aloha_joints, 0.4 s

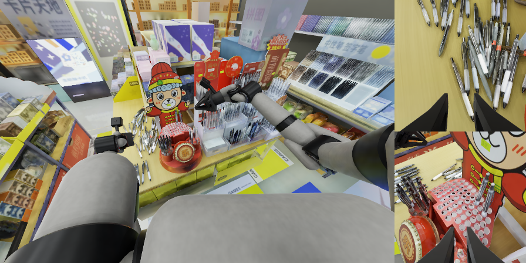R joints -34 25 -28 -102 16 36 -58, 579 46 332, 12 84 -53, 99 -15 -1, 10. L joints 15 16 30 -127 12 66 -12, 509 414 177, 72 18 -67, 24 -97 0, 22. Torso joints 709. Base. Camera 64 63 676, 71 -3 -71, -2 -100 2
[0.254, 0.280, 0.522, -2.220, 0.201, 1.153, -0.214, 0.25, -0.587, 0.441, -0.494, -1.778, 0.273, 0.628, -1.009, 0.11, 0.709, 0.000, 0.000, 0.000]

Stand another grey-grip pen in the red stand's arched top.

[0.227, 0.350, 0.556, -2.105, 0.204, 1.263, -0.257, 0.26, -0.587, 0.441, -0.494, -1.778, 0.273, 0.628, -1.009, 0.12, 0.709, 0.000, 0.000, 0.000]
